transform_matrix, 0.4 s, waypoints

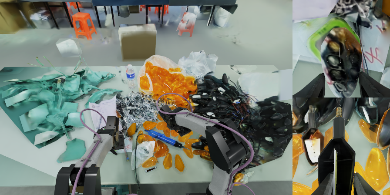R 349 -177 111, 32 -63 -71, -94 -33 -13, 21. L 260 232 76, 26 4 -97, 17 -99 0, 37. Camera -62 75 827, 67 -2 -74, -2 -100 0
right matrix: 0.155 -0.936 0.317 0.349 -0.707 -0.329 -0.625 -0.177 0.690 -0.128 -0.713 0.111; gripper: 0.021
left matrix: 0.951 0.170 0.259 0.260 0.164 -0.986 0.042 0.232 0.262 0.002 -0.965 0.076; gripper: 0.037

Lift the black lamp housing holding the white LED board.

right matrix: 0.440 -0.764 0.472 0.337 -0.544 -0.645 -0.536 -0.137 0.714 -0.021 -0.700 0.128; gripper: 0.015
left matrix: 0.789 0.583 0.193 0.206 0.566 -0.813 0.140 0.319 0.239 -0.002 -0.971 0.067; gripper: 0.032
